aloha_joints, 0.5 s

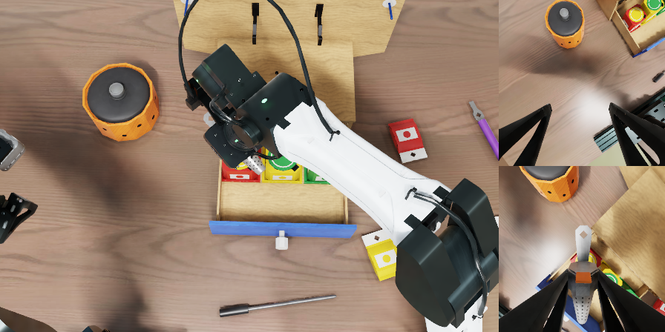R joints 44 116 100 -53 0 0, 347 76 147, 27 24 -93, 68 -73 0, 36. L joints 44 83 75 -77 24 78, 231 386 216, 35 -24 -91, -55 -83 0, 82. Camera 11 34 915, 35 2 -94, 1 -100 -2
[0.767, 1.452, 1.315, -1.345, 0.423, 1.363, 0.90, 0.774, 2.024, 1.739, -0.917, 0.002, -0.001, 0.40]

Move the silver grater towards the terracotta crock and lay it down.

[0.767, 1.452, 1.315, -1.345, 0.423, 1.363, 0.90, 1.011, 2.230, 2.000, -0.955, -0.030, -0.077, 0.00]
